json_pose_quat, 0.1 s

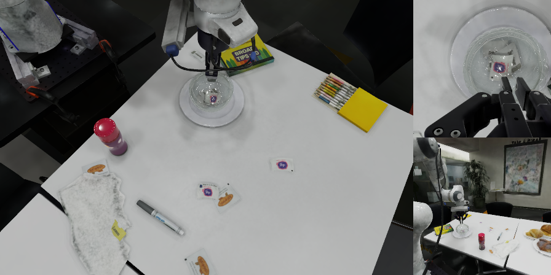R 509 215 115, -2 -1 -100, -59 81 1, 15. Camera 801 -134 653, -30 34 -89, 74 67 1
{"arm": {"position": [0.509, 0.215, 0.115], "rotation": [0.012, 0.310, -0.951, 0.000], "gripper": 0.015}}

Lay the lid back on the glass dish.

{"arm": {"position": [0.510, 0.217, 0.114], "rotation": [0.007, 0.310, -0.951, -0.004], "gripper": 0.000}}
